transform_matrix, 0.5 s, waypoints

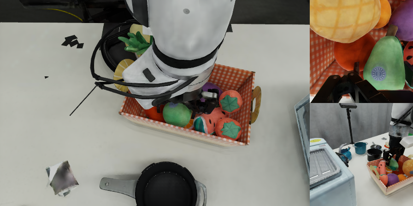R 579 151 84, -4 3 -100, 21 98 2, 69. Camera 797 104 555, -45 0 -89, 1 100 0
matrix: -0.977 0.207 -0.043 0.579 0.206 0.978 0.028 0.151 0.047 0.019 -0.999 0.084; gripper: 0.069

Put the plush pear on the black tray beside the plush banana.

matrix: -0.977 0.207 -0.046 0.577 0.206 0.978 0.026 0.151 0.051 0.016 -0.999 0.085; gripper: 0.029
